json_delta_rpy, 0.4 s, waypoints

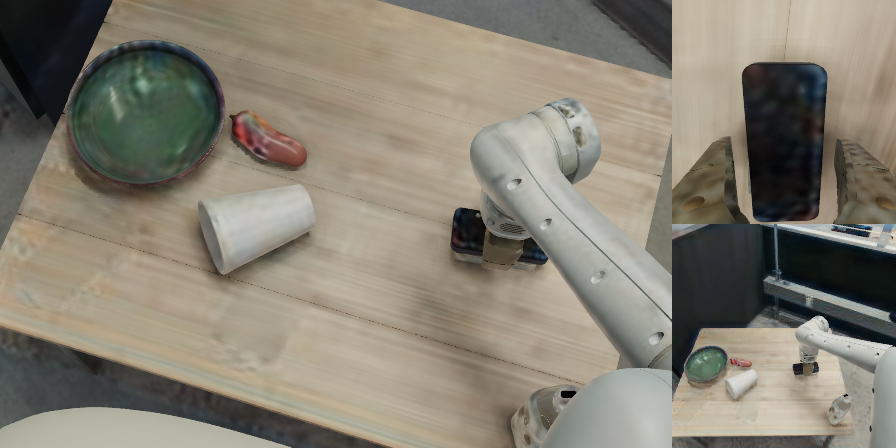R 621 -135 36, 0 0 -100, -100 -9 0, 75. Camera 128 -57 1289, 34 9 -94, 26 -96 0

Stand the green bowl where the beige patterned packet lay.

{"arm": {"position": {"x": -2.1, "y": 8.5, "z": 13.6}, "rotation": {"roll": 0.5, "pitch": 0.1, "yaw": -1.5}, "grip": 0.54}}
